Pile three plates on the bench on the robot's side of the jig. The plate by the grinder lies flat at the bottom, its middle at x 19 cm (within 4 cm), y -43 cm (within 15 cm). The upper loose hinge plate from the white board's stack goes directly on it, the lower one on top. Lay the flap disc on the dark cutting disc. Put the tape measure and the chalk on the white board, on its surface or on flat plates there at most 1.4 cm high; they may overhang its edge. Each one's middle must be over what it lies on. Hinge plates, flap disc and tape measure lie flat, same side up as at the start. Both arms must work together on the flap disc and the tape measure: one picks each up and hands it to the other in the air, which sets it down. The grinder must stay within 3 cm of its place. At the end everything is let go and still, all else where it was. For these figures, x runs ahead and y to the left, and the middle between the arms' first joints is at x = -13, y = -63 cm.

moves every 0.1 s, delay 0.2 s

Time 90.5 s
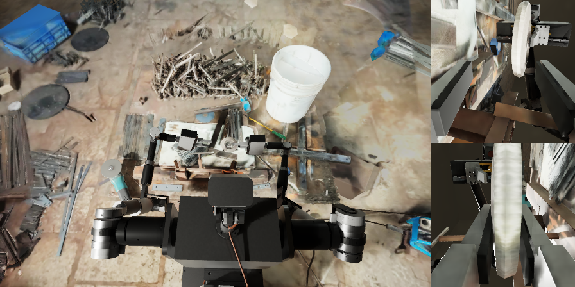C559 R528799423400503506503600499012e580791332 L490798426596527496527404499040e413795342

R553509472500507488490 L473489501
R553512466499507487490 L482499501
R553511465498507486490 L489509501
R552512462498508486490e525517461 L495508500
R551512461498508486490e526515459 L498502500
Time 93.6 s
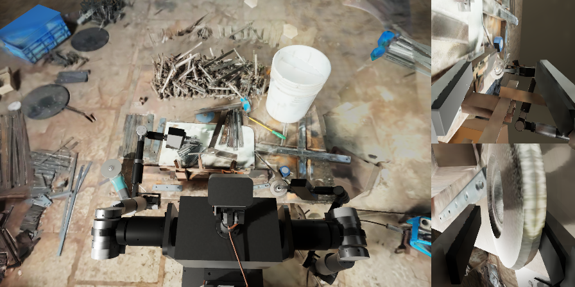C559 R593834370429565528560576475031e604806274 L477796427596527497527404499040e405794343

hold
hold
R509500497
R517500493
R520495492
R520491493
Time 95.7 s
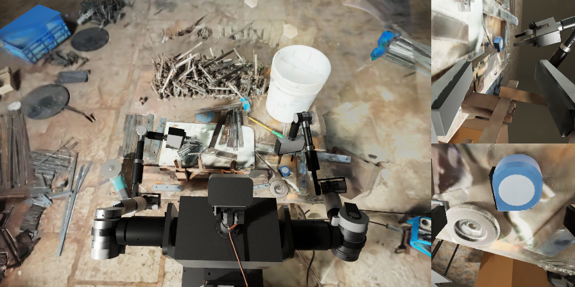C559 R599818407504594467595507530074e624781352 L477796427596527497527404499040e405794343

R503522495500496496500
R502514495
R501504498
hold
hold
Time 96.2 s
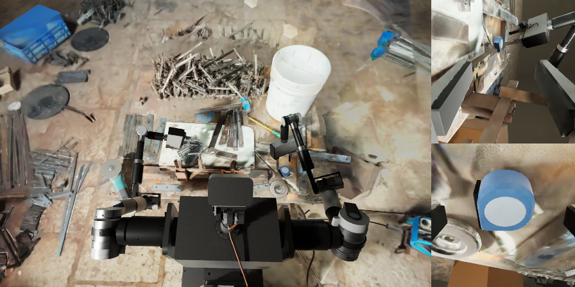C559 R599826406514593466593500538074e622781353 L477796427596527497527404499040e405794343

R501508497500501500500
R503517494500502500500
R505522492
R505524491500502500500
R504522491
R503520492
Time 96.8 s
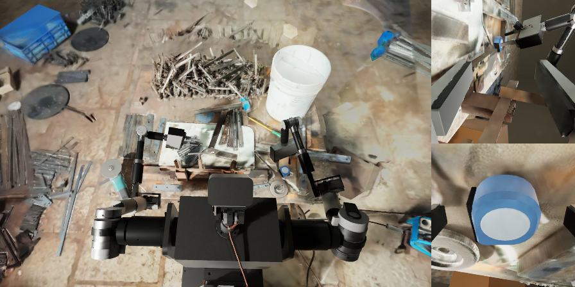C559 R601834404513593467593500536074e623784349 L477796427596527497527404499040e405794343

R502512495500500500460
R501504498500500500460
R501500500500500500460
R500500500500500500460
R500500500500500500460
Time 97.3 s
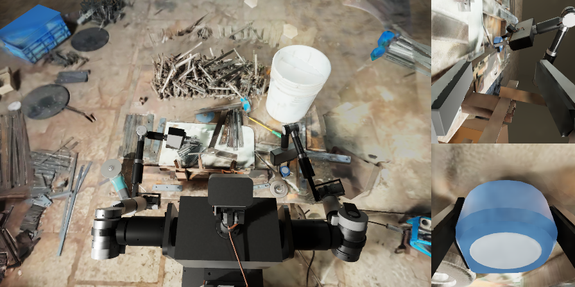C559 R601839402513593467594500535052e624786346 L477796427596527497527404499040e405794344

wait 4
R499493502 L506497500502503503500
R498486505 L512494500503506506500
R496482507500503500490 L516491501504509509500
R495480508500505500490 L516490502506511511500
R485477512500513500490 L517489502507513512540
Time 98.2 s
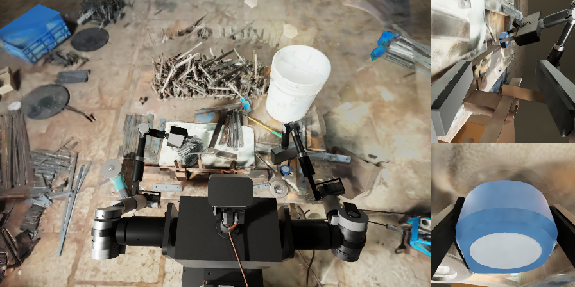C559 R601835403513593466594499534052e622784349 L481795427593534490534406493040e406790349

R475473515500521500490 L518489502508514513540
R463473517500527501490 L518488502511515514515
R455475519500531500490 L518488502513516515500
R450476519499533500490 L519488502514516515500
R447476518499533501490 L519488502515516514500
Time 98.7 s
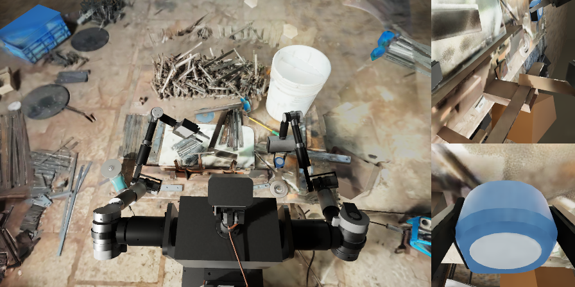C559 R587822411499593464600498492052e612778356 L490790427577559476550420466080e408777365

R446476518500533501490 L518488502516516513500
R444475518501533501490 L518488503517515512500
R444475517501531501490 L519489503518515510500
R444474516500530501490 L520489503519515509500
R445474516500529501490 L520489503520514508500
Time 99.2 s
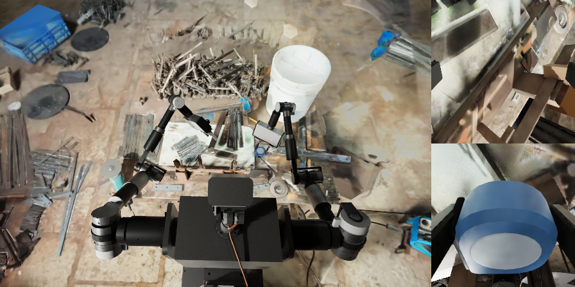C559 R560810422477593472575498434052e594771362 L499785428555581479550448431080e415764376

R445474516501528500490 L520490503521514506500
R451476513501525500490 L519494503520513504500
R456478511501522501490 L518497502518512503500
R466484509501517500490 L517501502516510502500e496498502
R473487507500512500490 L516504503514508500500e494501500
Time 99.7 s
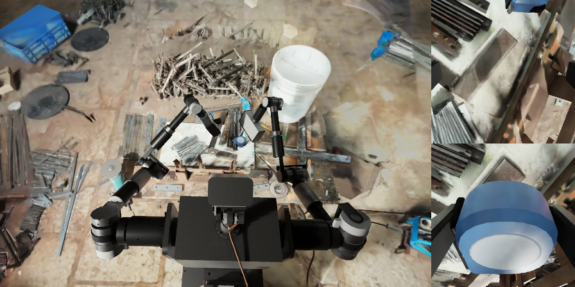C559 R535798431467594488532499405052e578765362 L509781430544590499533483407080e419759379

R486493503500506500490 L512509503511507500500
R496497500e506500503 L511513502508505500500
Re508502503 L506509500504502500500
R502501501 L501503499
hold
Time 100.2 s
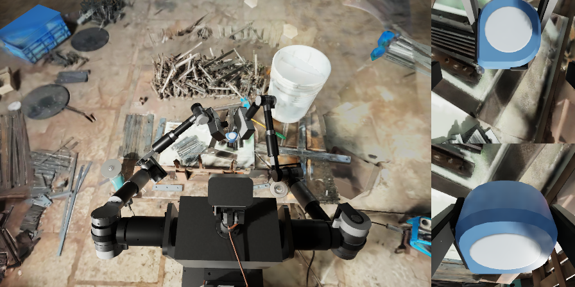C559 R527795433466594492522500402052e574763362 L516784431545589511523500403080e418760379

hold
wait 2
L505507501
L509515501
L509519501
L509518500
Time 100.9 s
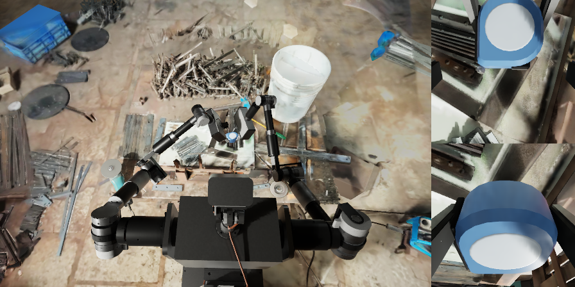C559 R527795433466594492522500402052e574763362 L517787432545588511523501403080e418761378

L508516501
L508516501e502499500
L505509501500501500460e500498502
L501503500500501501460
L500500500500500500460
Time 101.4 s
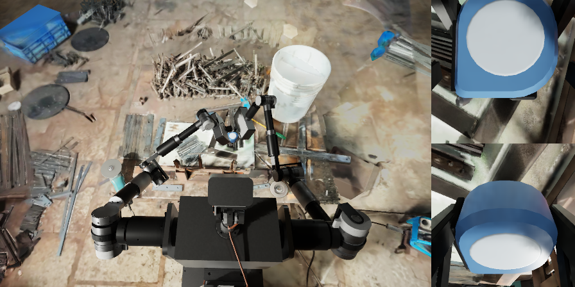C559 R527795433466594492522500402052e574763362 L522795431546588511522500402056e420763377

L500500500500500500460
L500500500500500500460
L500500500500500500460
hold
hold
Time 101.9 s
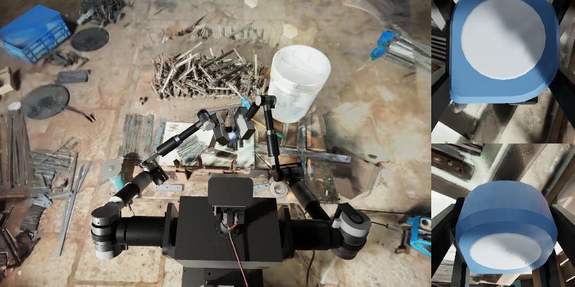C559 R527795433466594492522499402052e574763362 L522795432545588511522501402052e420763377

hold
hold
R501500500500500500529
R500500500500500500529
R500500500500500500519
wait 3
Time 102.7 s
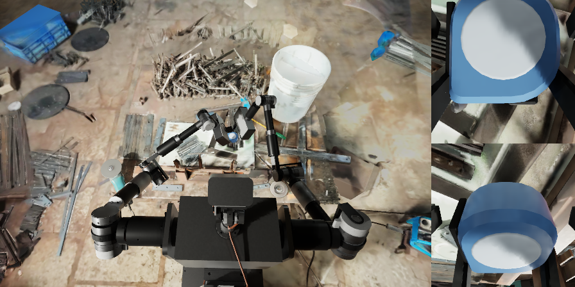C559 R527794433466594492522500402080e575762363 L521795432545589511522501402052e419763377

R503491501 L492500497
R507481502 L484499494
R510474504 L479500494
R511471504 L478501493
R514477499501501501500 L475504499500498500490
R516485494e514507502 L472508504500497500490
R522494486e518515498 L471515517499496500490
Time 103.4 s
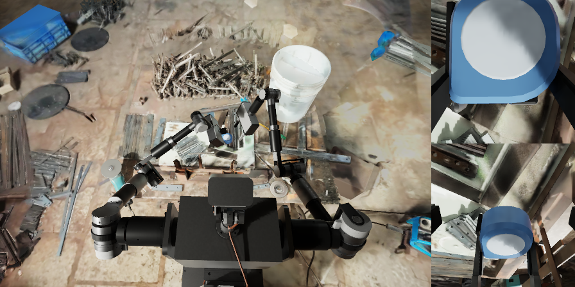C559 R532782434465594493522501402080e577760365 L511795429545589511522501403052e412766375

R530497482 L471520527500495500490
R527497483 L470525537500494500490
R522496486500500499500 L470528542500493500490
R514505491 L470528545499492500490
R509513495 L471527545499493500490e504496503
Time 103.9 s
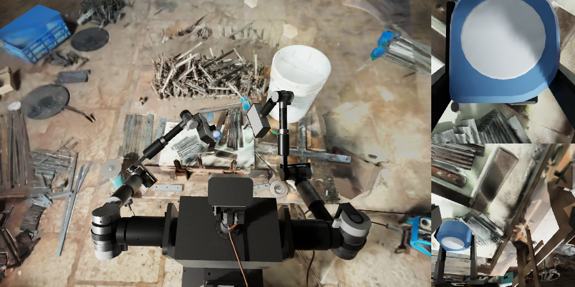C559 R544779425465594493521500402080e583765364 L497807445544589515532500405052e405767374

R504510497 L471526545500493500490e507494504
R501503499 L474527542500493500490
Re506500502 L477528535500494500490
Re507500503 L483527527500495500490
L490526516500497500490
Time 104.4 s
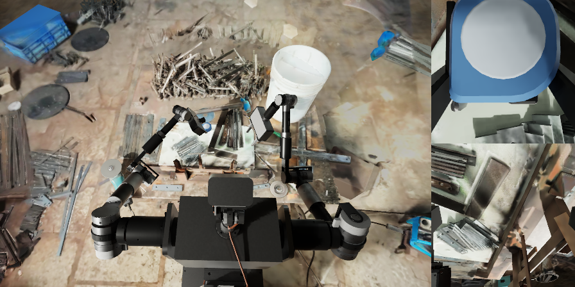C559 R546782423465593492522500402080e585768362 L482822468542589520544500410052e406765376

L496525507500498500490
L498521502
L500517500
L500512500
L500509500
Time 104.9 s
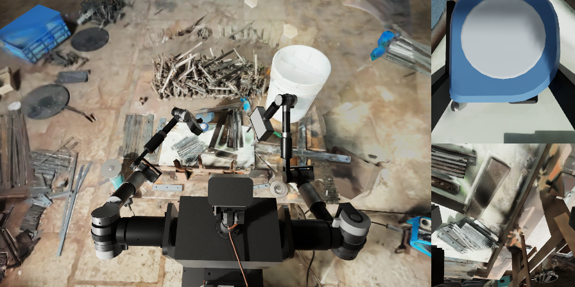C559 R547782424465594493522500402080e586768362 L480833473541588522547500412052e409764377

L500504500500500500524
L501501499500500500524
L500500500500500500514
hold
hold
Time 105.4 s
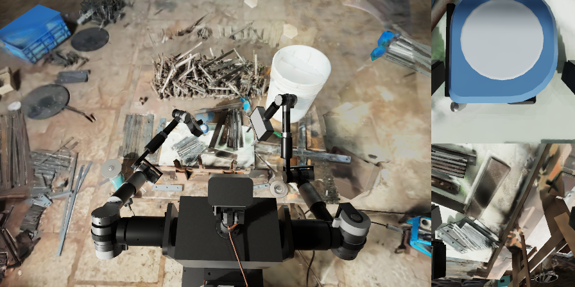C559 R547782424465594493522500402080e588769362 L480835473541588522547500412075e409764376

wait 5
R509505497500499500500 L496492498
R517510493500498500500 L493484496
R528516488500497499500 L490479495
R536519485501496498500 L489477494
R544524482502494498500 L494475498
R549527480502493497500 L499473501
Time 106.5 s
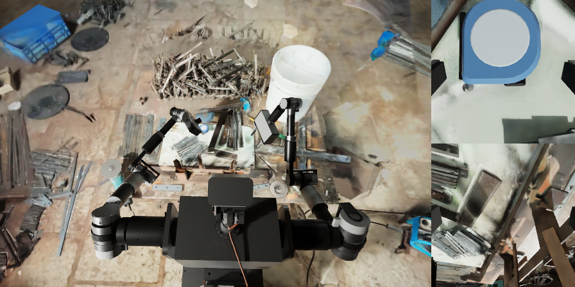C559 R557788419467594492526501403080e594775358 L477827471541588522546501411075e406764376

R553528479502492497500 L501479501
R552527479503491497500 L502485501
R553527478503490496460 L501493500
R553526477503489496460
R554524476503488496474
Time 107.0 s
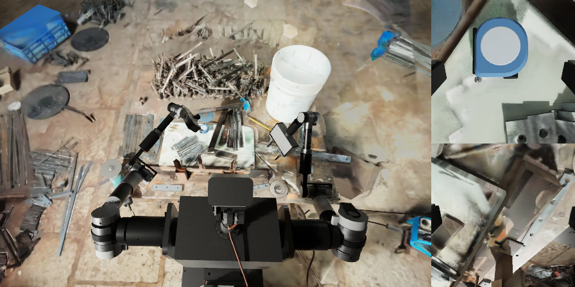C559 R583801407473596492543504410057e613786346 L477818471541588522546501411075e403763377

R554523475503487496486
R555520475503487496494e538511469
R555518475503487495500e538508467
R554515474503486496500
R556514472503485495500
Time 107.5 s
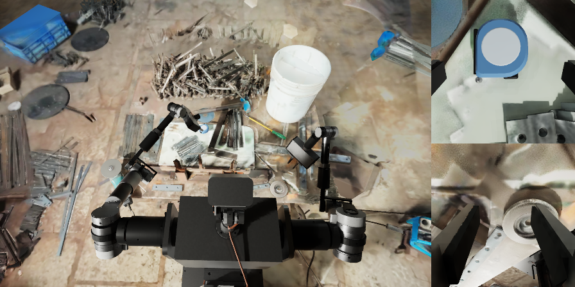C559 R610812393483598492564505424031e634792330 L477818471541588522546501411075e403763377

R557511472503485495500
R556509471503484495500
R555508471503484495500
R555508470503484495500
R549510473504486495500
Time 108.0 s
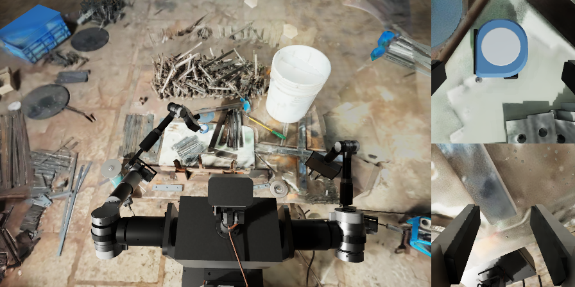C559 R638818378493600494585503447031e655791309 L477818471541588522546500411075e403763377

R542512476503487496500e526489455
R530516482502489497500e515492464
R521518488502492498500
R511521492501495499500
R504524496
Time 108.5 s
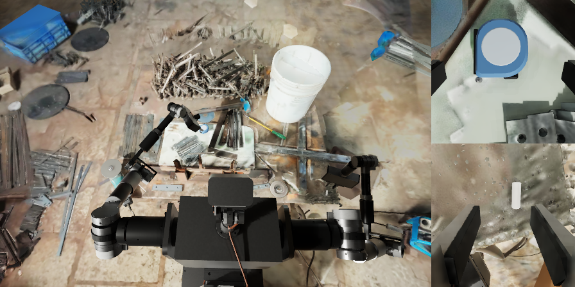C559 R656825368500600500595500468031e668786289 L477818471541588522546500411075e403763377

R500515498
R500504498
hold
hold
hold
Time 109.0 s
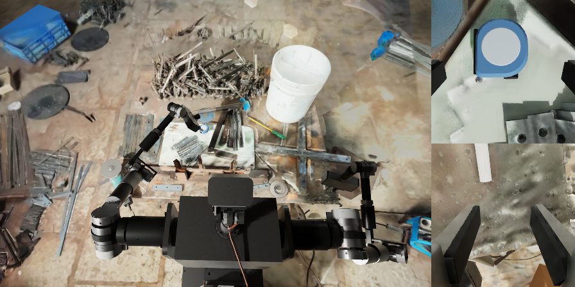C559 R658830367500600500595500469031e668785284 L477818471541588522546500411075e403763377

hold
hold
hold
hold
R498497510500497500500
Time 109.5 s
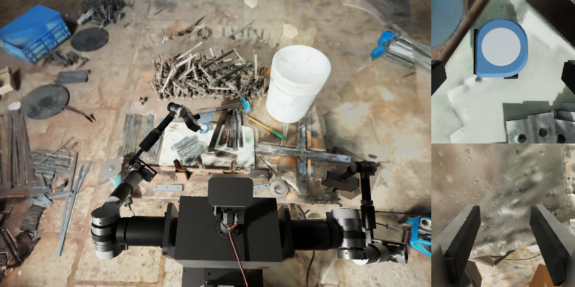C559 R658830367500600500595500469031e668785286 L477818471541588522546500411075e403763377

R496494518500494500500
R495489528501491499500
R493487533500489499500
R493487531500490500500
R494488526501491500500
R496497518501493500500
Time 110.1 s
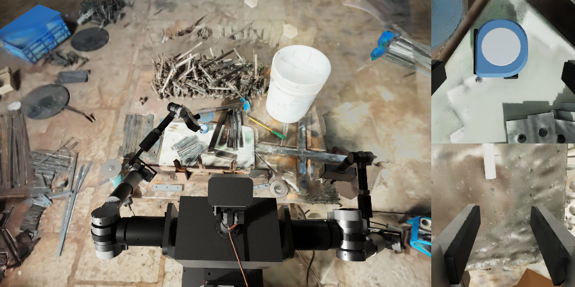C559 R656825380501600500599499485031e668785297 L477818471541588522546500411075e403763377

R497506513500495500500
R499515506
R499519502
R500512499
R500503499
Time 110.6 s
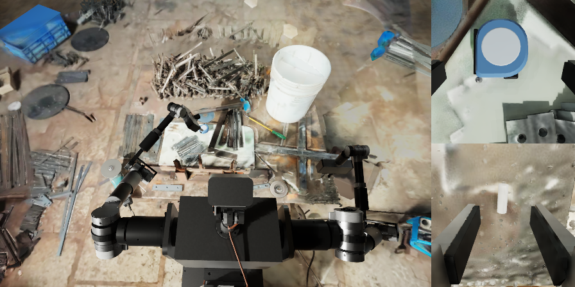C559 R655829386501600501600499493031e667785304 L477818471541588522546500411075e403763377

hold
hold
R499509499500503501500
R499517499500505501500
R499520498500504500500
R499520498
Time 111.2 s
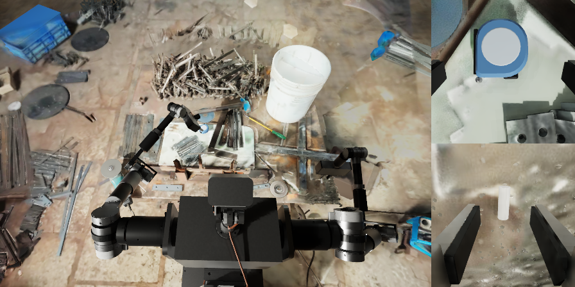C559 R654833385500600500599500490031e666786302 L477818471541588522546500411075e403763377

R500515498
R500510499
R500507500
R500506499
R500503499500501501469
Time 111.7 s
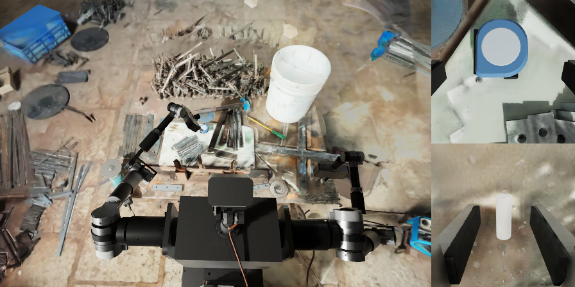C559 R654840385500600501599500488031e664788299 L477818471541588522546500411075e403763377

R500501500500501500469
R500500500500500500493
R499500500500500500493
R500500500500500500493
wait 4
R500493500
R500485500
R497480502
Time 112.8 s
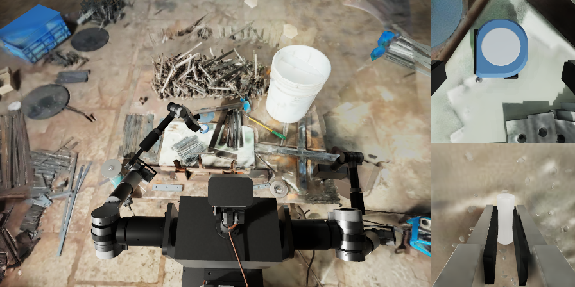C559 R654841384500600500599500488008e664788300 L477818471541588522546500411075e403763377

R495479502
R482480506
R470481510500499500493
R456484516
R446488518500498500493
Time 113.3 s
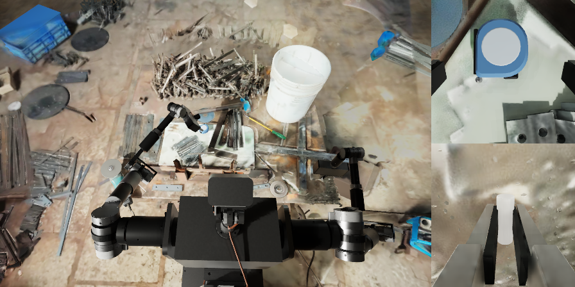C559 R647830387500600500599500488008e661788307 L477818471541588522546500411075e403763377

R439491518
R438493519
R437494519501498501493
R436494518
R436495518500498500493e452503529
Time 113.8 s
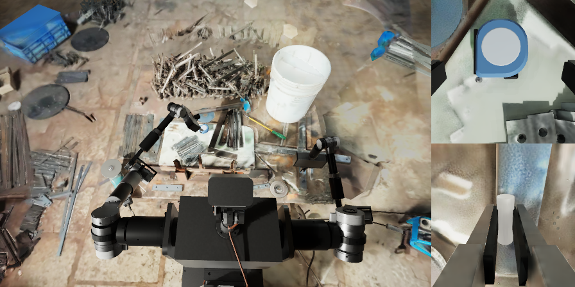C559 R618826397500600500599500490008e645792323 L477818471541588522546500411075e403763377

R436495517e450501528
R435496516500498501493
R436497516500497501493
R437497516
R437498515
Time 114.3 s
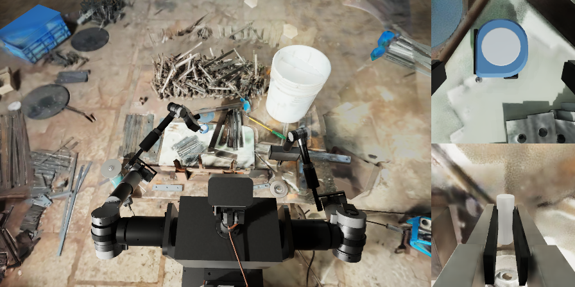C559 R585824407500600500600500493008e622791338 L477818471541588522546500411075e403763377

R438500514500498500493
R439502513
R449506510
R459509508500498500493
R474515505
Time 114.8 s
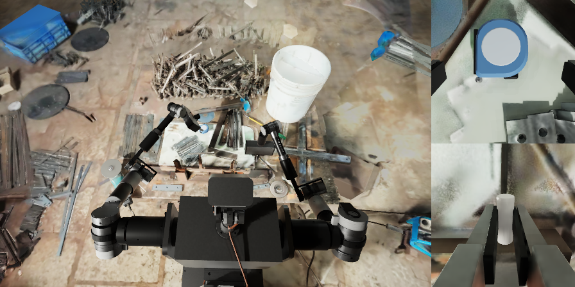C559 R555825415499600500600501495008e602787347 L477818471541588522546500411075e403763377

R484519503
R493519501
R498518499
R500513499
R501509499
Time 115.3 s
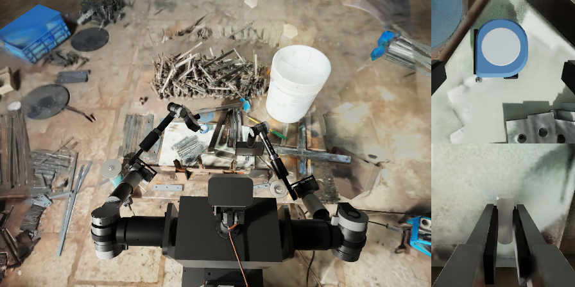C559 R547834418500600500600500496008e595786348 L477818471541588522546500411075e403763377

R501504499500500500519
R500501500500500500519
R500500500500500500507
hold
hold
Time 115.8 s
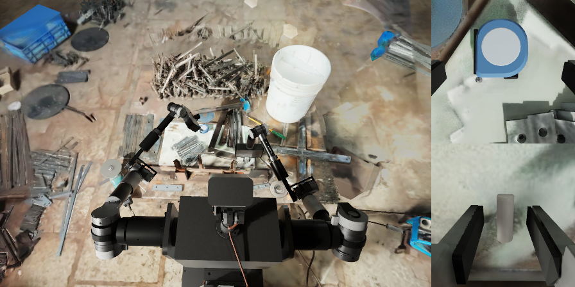C559 R547836417500600500600500496026e595786347 L477818471541588522546500411075e403763377

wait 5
R500492500
R500482500
R499474501
R499470500
R499477501
R500486502
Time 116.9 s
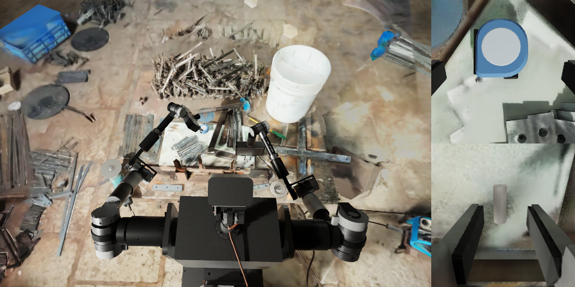C559 R548827417501600500600499496026e595785349 L477818471541588522546500411075e403763377

R500494501
hold
hold
hold
hold
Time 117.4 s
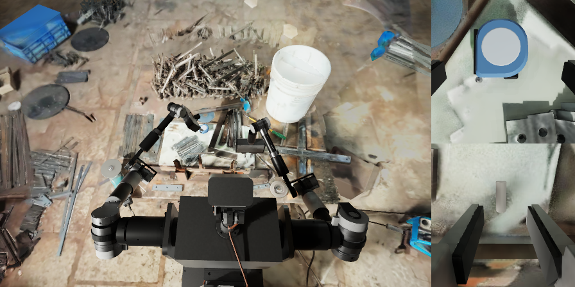C559 R548824417501600500600499496026e595783351 L477818471541588522546500411075e403763377

hold
hold
hold
hold
hold
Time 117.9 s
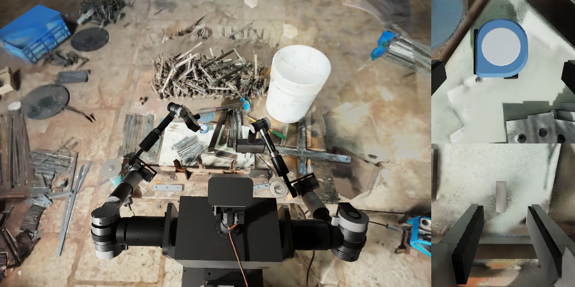C559 R548824417501600500600499496026e595783351 L477818471541588522546500411075e403763377

hold
hold
hold
hold
hold
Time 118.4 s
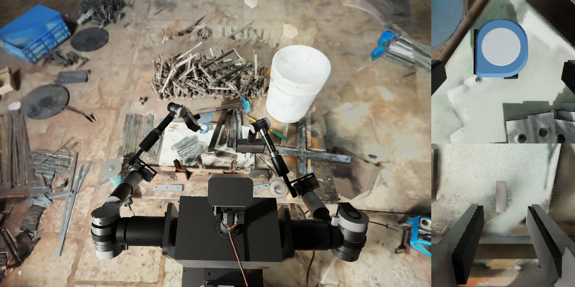C559 R548824417501600500600499496026e595783351 L477818471541588522546500411075e403763377

done
